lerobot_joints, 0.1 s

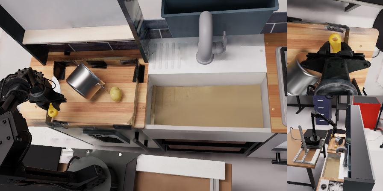R joints 33 0 40 15 51 16, 186 153 66, -10 12 -99, -12 98 13, 24. Camera 10 -251 700, 31 23 -92, 11 -97 -20
{"j1.pos": 32.8, "j2.pos": 0.5, "j3.pos": 39.9, "j4.pos": 14.9, "j5.pos": 51.0, "j6.pos": 15.8, "grip.pos": 46}

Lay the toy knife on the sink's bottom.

{"j1.pos": 29.7, "j2.pos": -6.6, "j3.pos": 36.9, "j4.pos": 12.5, "j5.pos": 62.6, "j6.pos": 14.3, "grip.pos": 0}
